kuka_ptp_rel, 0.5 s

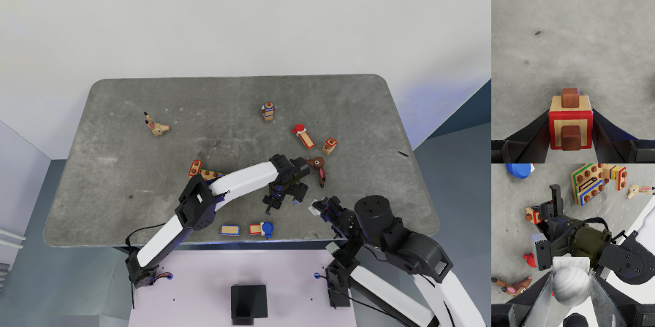R joints 42 31 60 -70 2 -106, 135 -200 262, 55 48 -68, 33 62 71, 31. L joints -60 143 126 -73 -2 57, 251 -115 24, 0 -1 -100, -89 45 -1, 31. Camera -90 -9 918, 48 0 -88, 0 -100 0

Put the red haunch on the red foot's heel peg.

R: PTP_REL {A1 3.08, A2 1.05, A3 -0.63, A4 1.73, A5 2.23, A6 1.99}
R: GRIP(0.0)
L: PTP_REL {A1 1.66, A2 -4.81, A3 3.12, A4 -5.79, A5 3.51, A6 2.85}
L: GRIP(0.0)
